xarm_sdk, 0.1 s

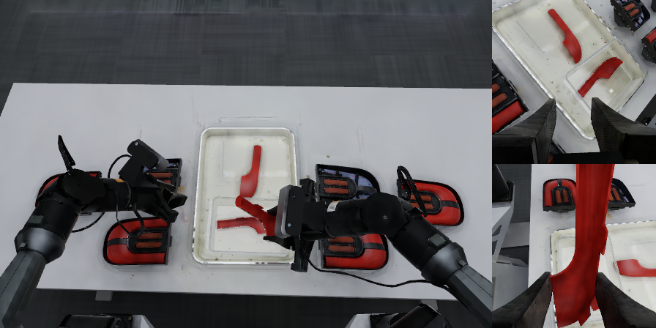R 182 -43 211, 14 70 -70, 99 -15 4, 44. L 256 155 185, 29 -54 -79, -65 -71 25, 35. Camera 1 -2 856, 43 1 -90, 0 -100 -2
right.set_servo_cartesian([182.4, -43.4, 211.0, 176.4, -45.8, 83.8])
right.set_gripper_position(372)
left.set_servo_cartesian([255.9, 155.1, 185.1, 162.3, -33.8, -32.3])
left.set_gripper_position(301)

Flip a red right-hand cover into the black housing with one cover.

right.set_servo_cartesian([172.0, -38.4, 235.1, 171.7, -57.7, 89.4])
right.set_gripper_position(260)
left.set_servo_cartesian([245.6, 137.8, 201.2, 149.9, -34.1, -16.8])
left.set_gripper_position(309)
